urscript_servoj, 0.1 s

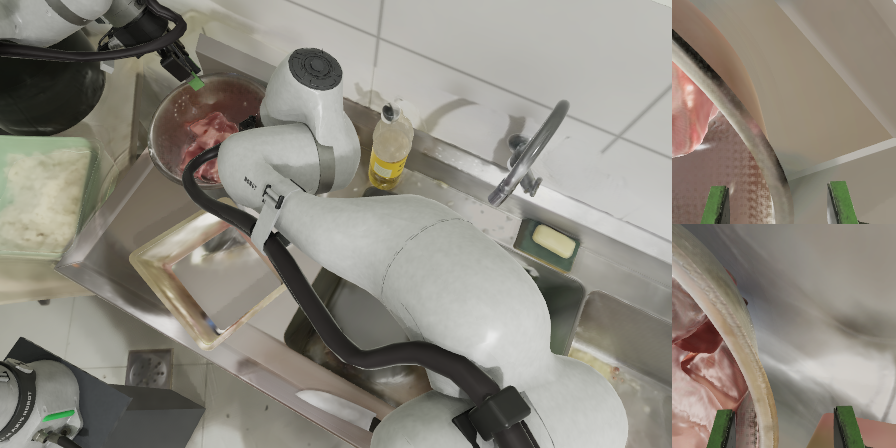R joints 27 55 27 -71 -5 134 68, 527 222 392, -8 35 -93, -38 -88 -29, 51. L joints 19 38 -5 -95 -30 124 -103, 664 451 383, 4 -47 -88, 67 67 -32, 51. Camera 219 -83 1176, 33 16 -93, 43 -90 0
servoj([0.4678, 0.9674, 0.4635, -1.2407, -0.0826, 2.3328, 1.1812]) # right
rq_move(112) # right
servoj([0.3231, 0.6612, -0.0894, -1.6589, -0.5266, 2.1630, -1.7973]) # left
rq_move(113) # left

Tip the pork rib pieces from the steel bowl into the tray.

servoj([0.5024, 1.0428, 0.4472, -1.1817, -0.0940, 2.3705, 1.1703]) # right
rq_move(115) # right
servoj([0.3061, 0.6816, -0.1005, -1.6909, -0.5452, 2.2358, -1.7810]) # left
rq_move(112) # left
